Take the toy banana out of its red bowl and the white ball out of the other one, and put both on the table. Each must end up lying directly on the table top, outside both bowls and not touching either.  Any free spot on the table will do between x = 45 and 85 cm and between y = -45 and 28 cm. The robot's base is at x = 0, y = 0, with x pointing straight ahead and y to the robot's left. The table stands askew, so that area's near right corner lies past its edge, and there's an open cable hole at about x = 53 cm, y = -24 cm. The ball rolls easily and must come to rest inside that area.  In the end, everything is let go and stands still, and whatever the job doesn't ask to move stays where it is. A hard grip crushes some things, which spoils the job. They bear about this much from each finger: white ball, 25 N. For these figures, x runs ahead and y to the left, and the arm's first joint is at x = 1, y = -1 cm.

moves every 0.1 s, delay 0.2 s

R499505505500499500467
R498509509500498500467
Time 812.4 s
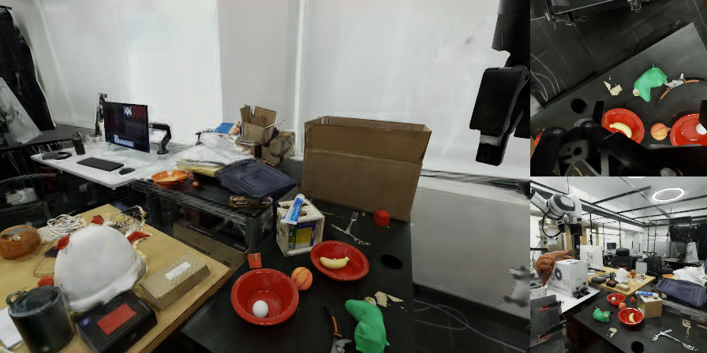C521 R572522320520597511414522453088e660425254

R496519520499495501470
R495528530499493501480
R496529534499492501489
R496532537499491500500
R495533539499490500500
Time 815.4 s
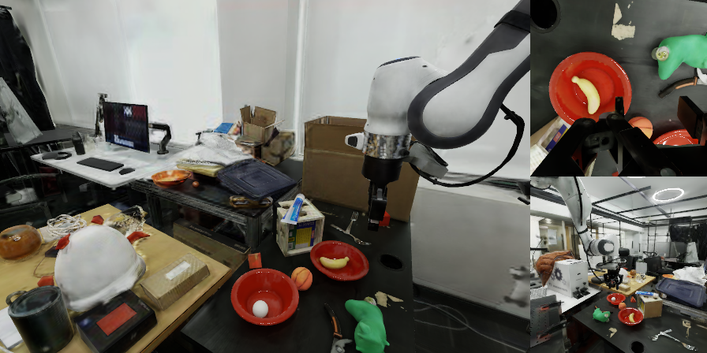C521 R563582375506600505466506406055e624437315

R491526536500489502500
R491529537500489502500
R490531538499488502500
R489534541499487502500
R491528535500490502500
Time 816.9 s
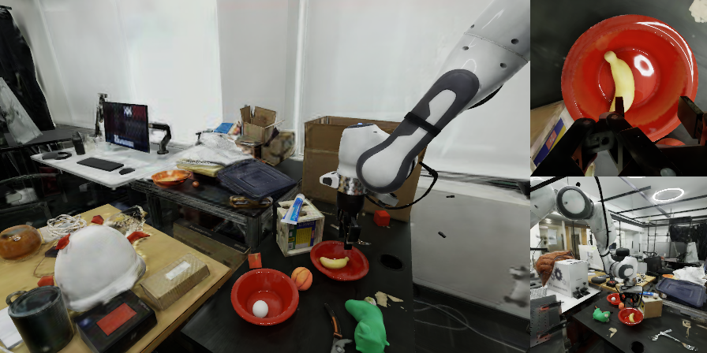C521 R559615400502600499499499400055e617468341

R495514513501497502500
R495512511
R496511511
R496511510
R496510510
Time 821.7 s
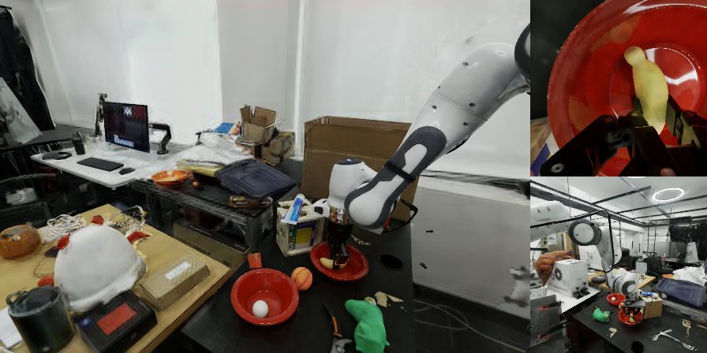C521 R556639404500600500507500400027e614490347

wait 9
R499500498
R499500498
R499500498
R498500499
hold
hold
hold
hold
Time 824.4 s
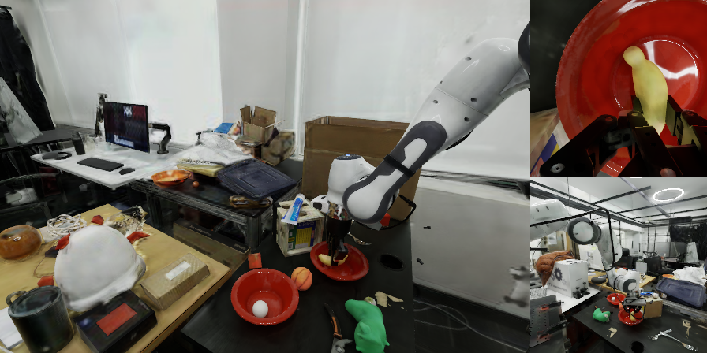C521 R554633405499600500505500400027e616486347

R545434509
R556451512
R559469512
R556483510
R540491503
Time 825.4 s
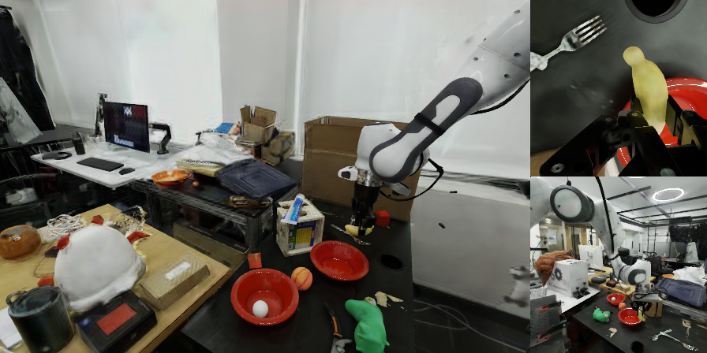C521 R579615418500600499504499400026e630472348

R538490512
R541490514
R534491511
R535491513
R536492515501499499490
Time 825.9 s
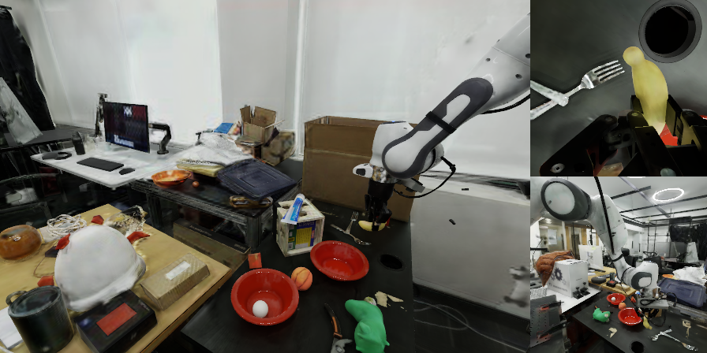C521 R593615424500600499504499400026e637472350

R540492518
R533493515
R532504515
R531515514
R532525516
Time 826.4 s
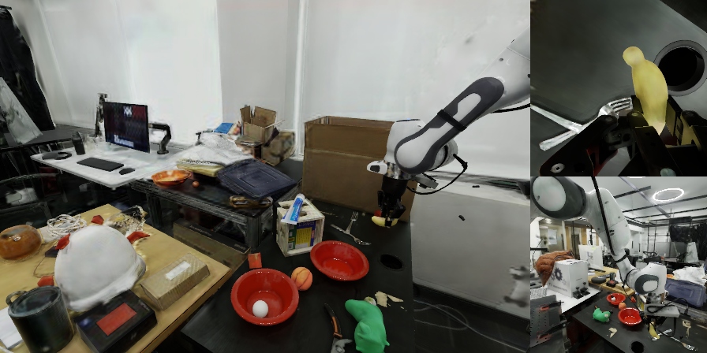C521 R607614430500600500503500400026e644473351

R524522513
R515530511
R507533509
R503535509
R502534509
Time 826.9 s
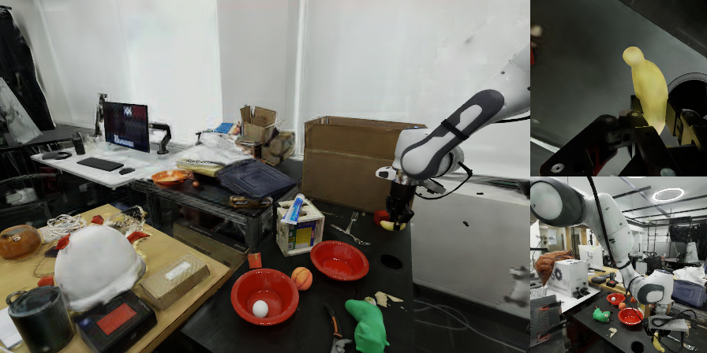C521 R616623432500600498503498400026e647479353

R502525510503498500490
R501520511504498499490
R501516511504498499490
R501514511504498499490
R501512510504498499490
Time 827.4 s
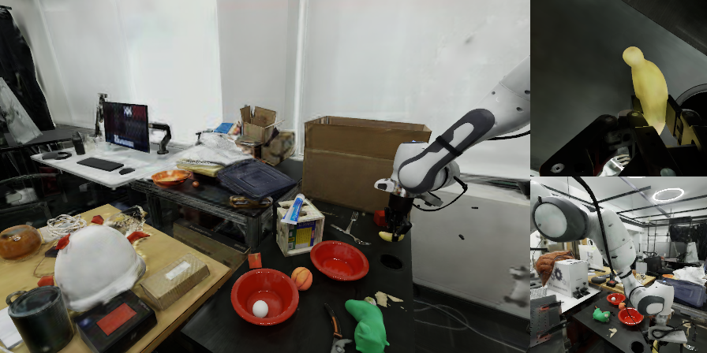C521 R616634432499600496502496400026e647488355

R501511510504497498490
R501511509504497498490
R501510509504497498490
R501510509504497498490
R501508509504497498490
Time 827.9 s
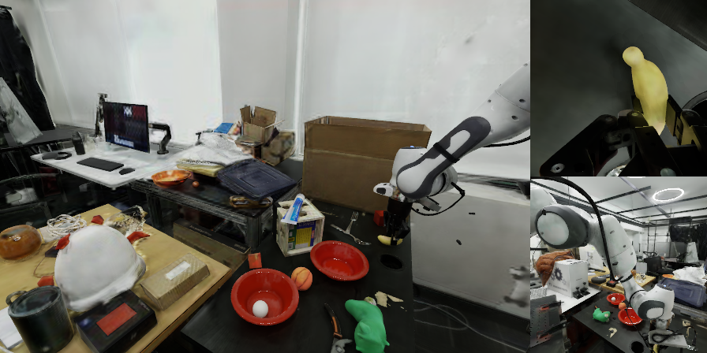C521 R616638432499600496501496400026e647491356

R501505509504497499490
R501502509504497499490
R501501508504497499490
R501501507504497499490
R501501507504497498490
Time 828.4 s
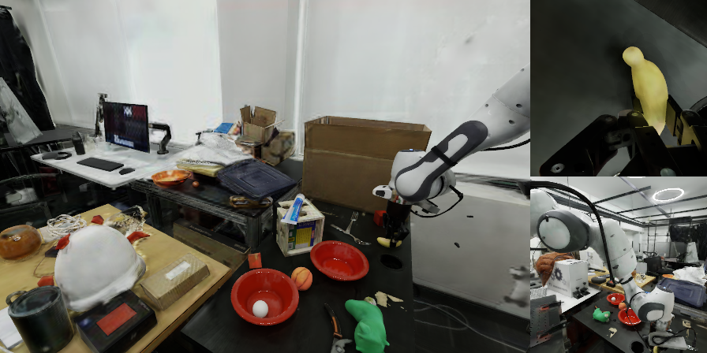C521 R616639433499600496502496400026e646493356

R502501505503498498490
R501501503502498498534
R501501501501499499534
R502501500501500499534
R502500500500500500526
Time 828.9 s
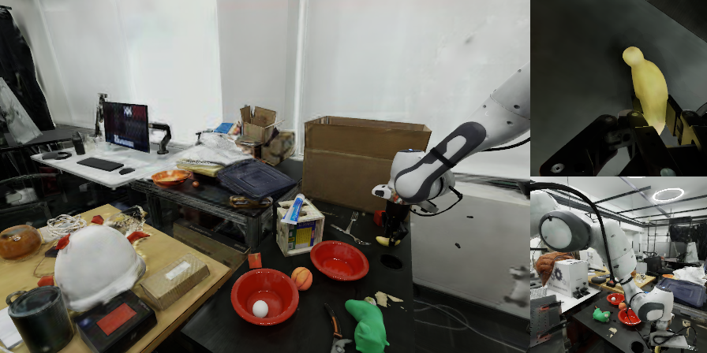C521 R616640435500600499504499400034e645494356

R501499500500500500517
R500498500500500500508
R500498500
R500498500
R500498500
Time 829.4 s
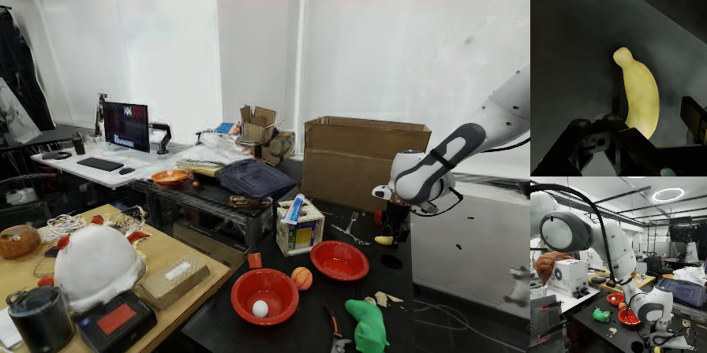C521 R616640435500600500504500400060e645494356

R500498500
R500498500
R500498500
hold
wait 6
R500499498
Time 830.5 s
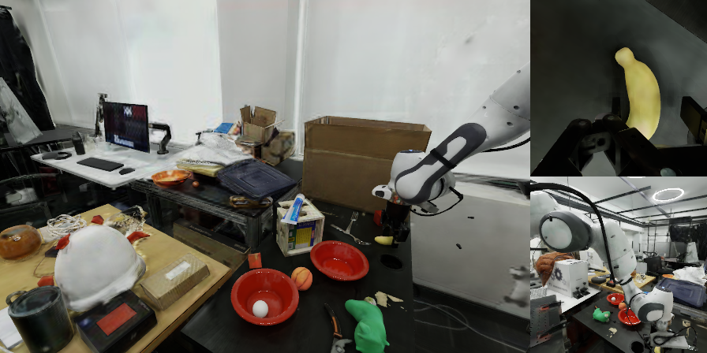C521 R616640435500600500504500400060e645494356

R500500498
R500500498
R500500498
R500500498
R500500498
R500500498
R500500498
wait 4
R501497500
R501494500
R501490500
R501486499
R501479499
R501474498
R500462496
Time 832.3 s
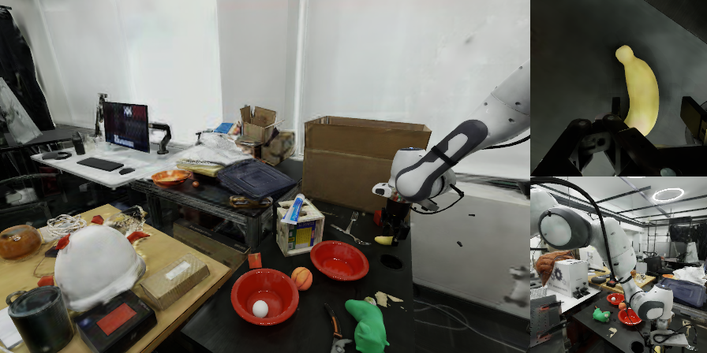C521 R616636435500600501504501400060e645490356

R500452495
R488445487
R476441479498498500500
R466456471498496500500
R462471467498495500500
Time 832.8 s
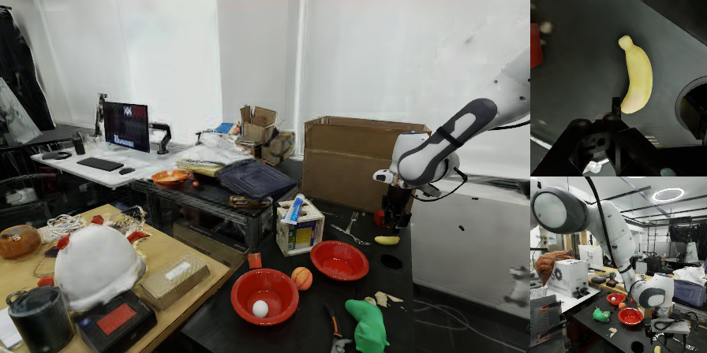C521 R613623435500600501504501400060e646481354

R462486467499494499500
R473496476499495499500
R472500479500495499500
R470500482501494500500
R465500481501493500500
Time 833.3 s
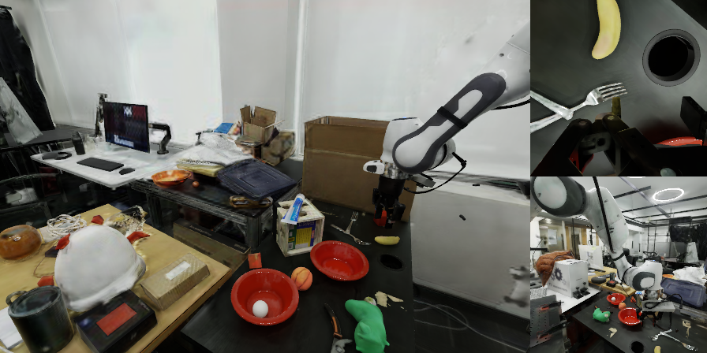C521 R599613425500600499511499401060e641470349

R471499487502495500500
R468499487502494501500
R466499486502493501500
R462499483502492501500
R469500488502494501500
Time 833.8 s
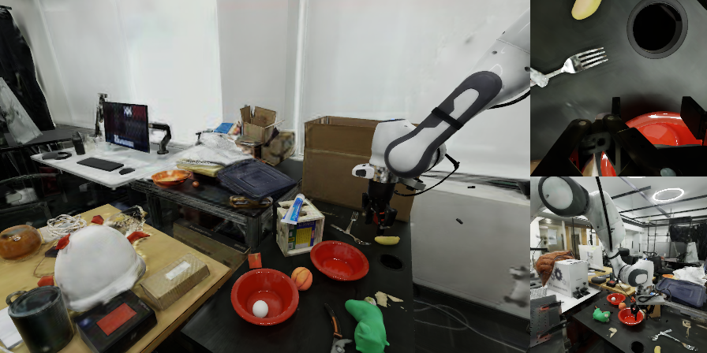C521 R587613416501600498520497402060e636468348

R467500487503493501495
R466500486503492501495
R461500484502491501500
R469499488502493501500
R467499488502493501500
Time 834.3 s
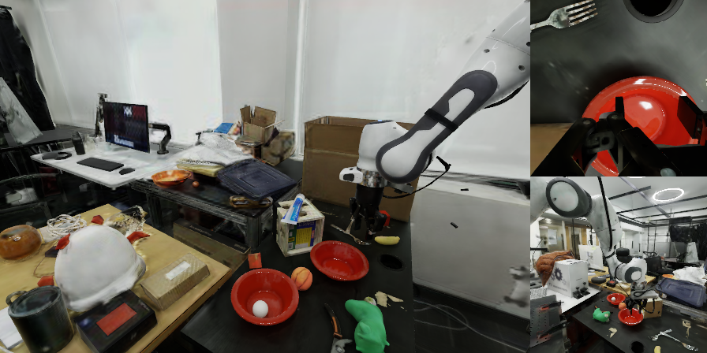C521 R576613409501600498529498404055e631468346

R466500487502492501500
R461500483502491501500
R468501488501493501500
R466501487501492501500
R465502486501492501500
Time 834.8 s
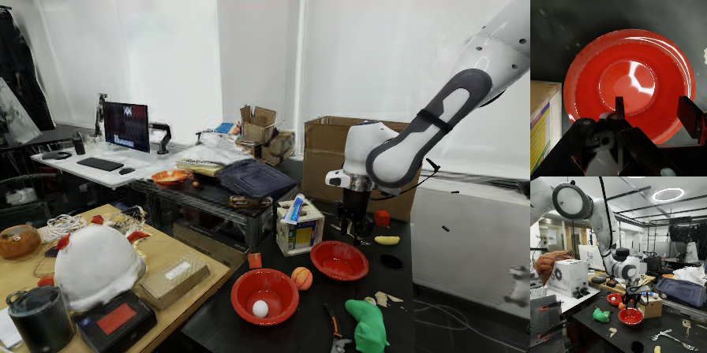C521 R563613401501600499540499408055e625467344

R461503484501490501500
R468504489501492501500
R466505488500492500500
R463505488500492500500
R458506486500490500500
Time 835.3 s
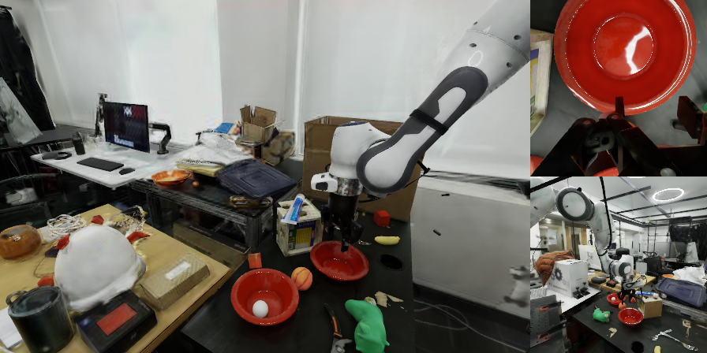C521 R550612392500600500550500413055e619467342

R464507492500492500500
R462508491500492500500
R460509491500491500500
R456509488500490500500
R463509492500492500500
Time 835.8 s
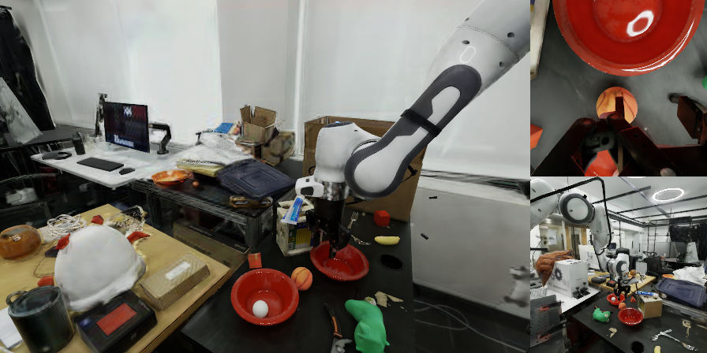C521 R538611385501600500558500419055e613469340

R461509491500492500500
R459509490500491500500
R455509488499490501500
R463509492499492501500
R461510491499492500500
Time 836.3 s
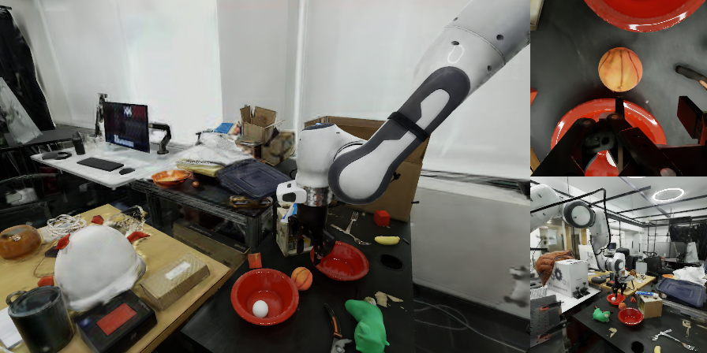C521 R527611378501600500565500424055e608471337

R459510490500492500500
R454510487500491500500
R461511490500493500500
R461515490499493500500
R463519491499494500500
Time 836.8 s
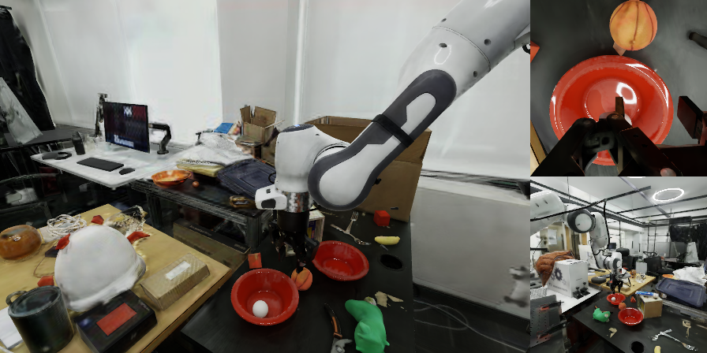C521 R514610371501600500572500430055e602475335

R464521492499494501500
R466522493499495501500
R474519497499496501500
R480521501499497500500
R485521504
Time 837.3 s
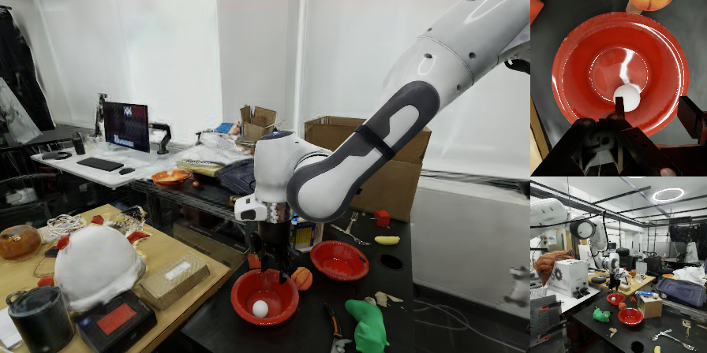C521 R504613364500600500575500434055e596481332

R487522505
R488522505
R489521504
R490520504
R490519504
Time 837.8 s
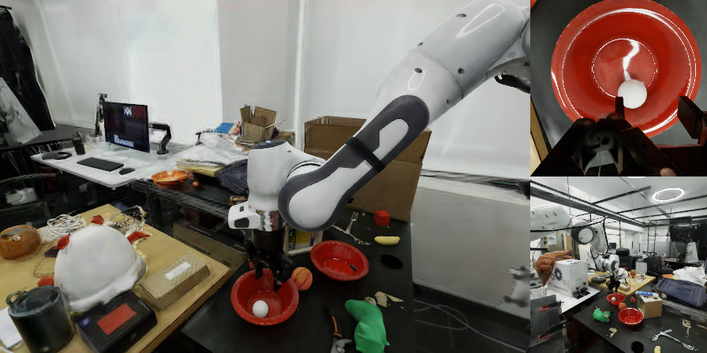C521 R501618363501600499576499435055e594486332

R490518504
R491515505
R492513505
R493511506
R494510506
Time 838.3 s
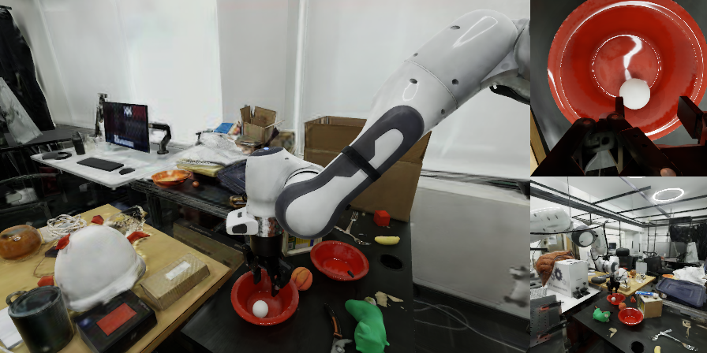C521 R500621363500600499576499434055e593490331

R494508506
R494504506
R495500505
R497498503
R499497501
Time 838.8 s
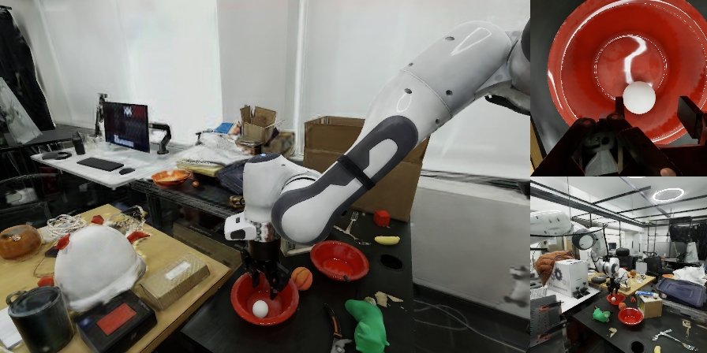C521 R499624364501600500577499436055e591493331

R500498499
R501499498
R501499498
R501499498
R501499498
R501499498
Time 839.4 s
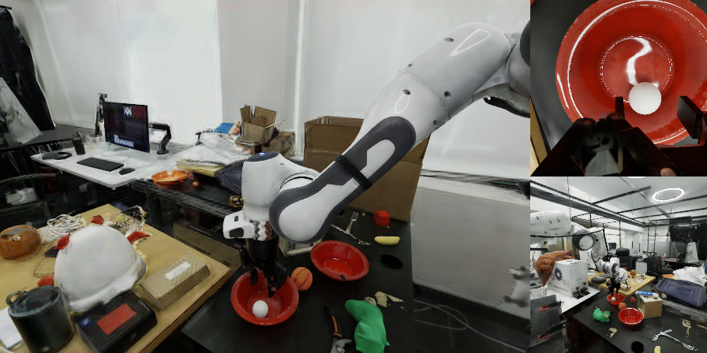C521 R498624365500600500577500436055e591494331

R501499499
R501499499
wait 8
R500506497501496500500
R498514494501492500500
R497522493501489500500
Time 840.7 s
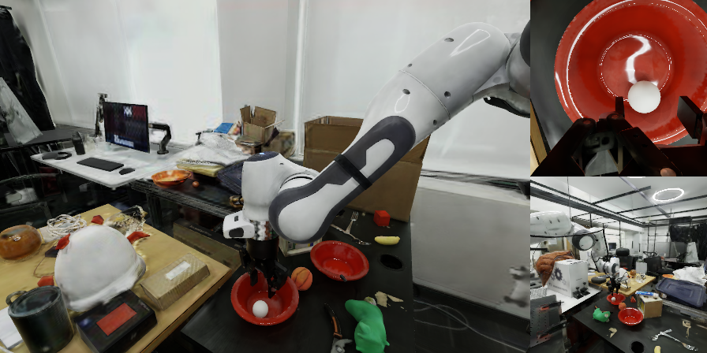C521 R498624364501600499577499436055e591494330

R495526495501488501500
R494528498501489501500
R492524503501492502500
R490521507502495503500
R490519508502498503500
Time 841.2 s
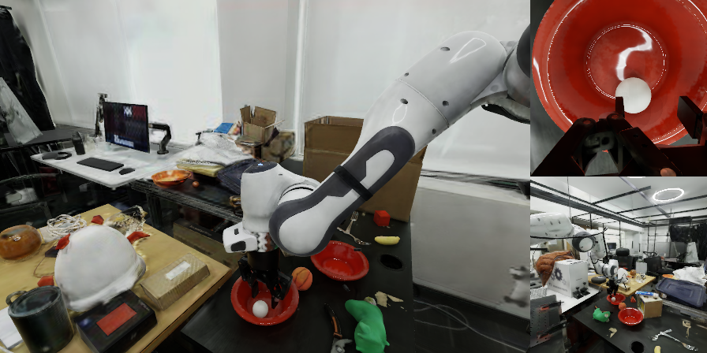C521 R499629360503600498584497446055e590496330

R490518508503499503500
R490518508503499503500
R490518508503499503500
R489518508503499503500
R490518508503499503500
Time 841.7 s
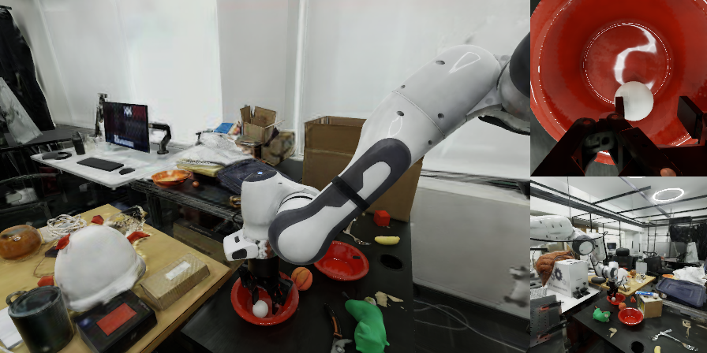C521 R499633360503600497586496448055e589500329

R491516508503499503500
R491513508503500503500
R491510508503500503500
R490508508503500503500
R490508508503500503500
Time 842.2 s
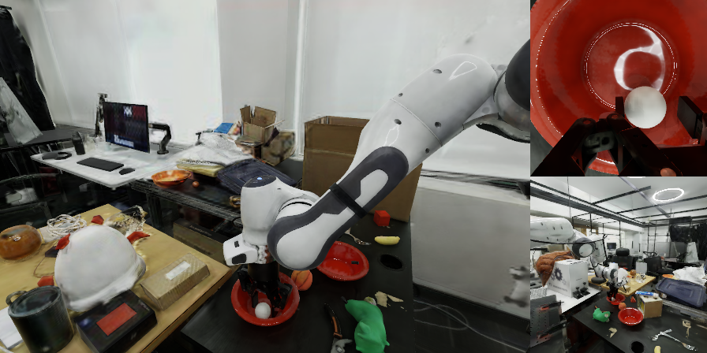C521 R499636360503600497586496449055e589503329

R491508508503500503500
R492508506502500503500
R495506504
R496503502501501501484
R497500500500501501484
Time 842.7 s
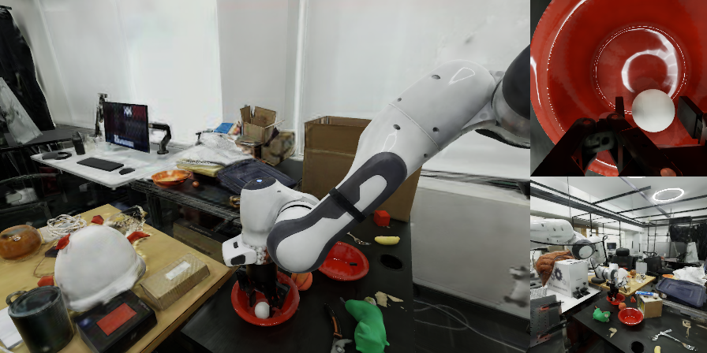C521 R498638362501600500586499449055e588505329

R498498499500501500486
R499497498500501500495
R501498498
R502499499
R502499499
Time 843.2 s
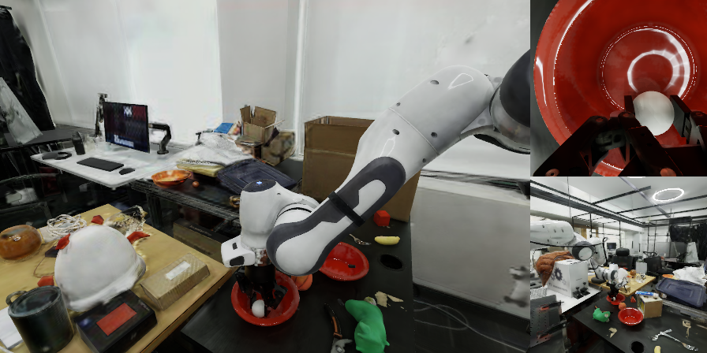C521 R496638362500600500586500449039e588507328

R503499499
R503499499
R503499499
R503499499
R503499499
R502499499
R502499499
R502498500
R502498500
R501498501
R501498501
R501498501
R502499501
R502499500
R502500501
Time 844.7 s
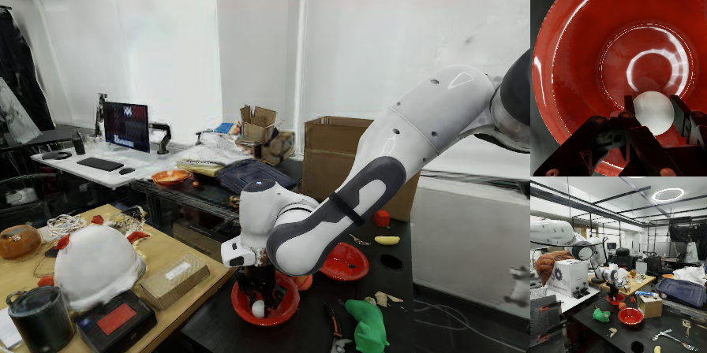C521 R496638362500600500586500449039e588506328

hold
hold
hold
hold
hold
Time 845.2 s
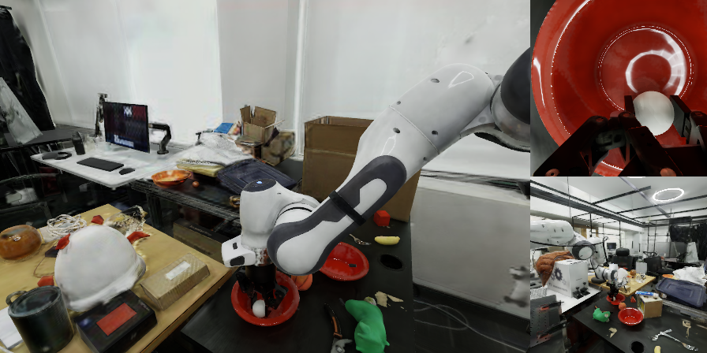C521 R497638362500600500586500449039e588506329

hold
R500498499
R500496499
R500492499
R500489500
R500484500
R501480499
R501474498
R501468497
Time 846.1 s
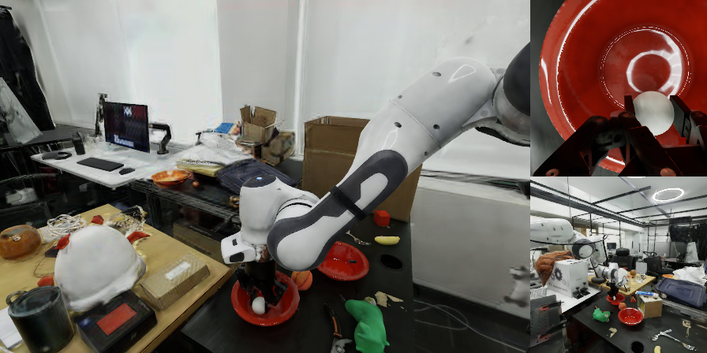C521 R497635363500600501586500449039e589503329

R502467496
R502468495
R503478494
R503487494
R502495493
